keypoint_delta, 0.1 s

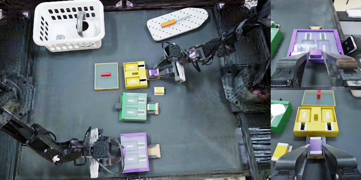R 85 798 375, -82 57 -9, -11 1 99, 23. L -48 782 57, 82 57 3, 6 -2 -100, 25. Camera 831, 0 94 34, 100 0 0

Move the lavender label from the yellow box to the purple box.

R517499502498500524503500479 L500500500498500526501499475
